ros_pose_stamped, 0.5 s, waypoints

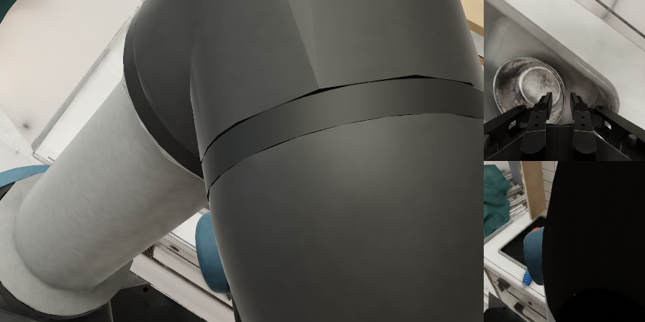R 328 -180 53, 14 -20 -97, -56 80 -24, 26. Camera 74 -132 962, 28 18 -94, 53 -85 0
pose: {position: {x: 0.3285, y: -0.1797, z: 0.0533}, orientation: {x: -0.299, y: 0.947, z: -0.115, w: 0.036}}
gripper: {position: 0.0262}

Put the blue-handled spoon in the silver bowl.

pose: {position: {x: 0.3204, y: -0.1602, z: 0.0985}, orientation: {x: -0.295, y: 0.948, z: -0.111, w: 0.034}}
gripper: {position: 0.0264}
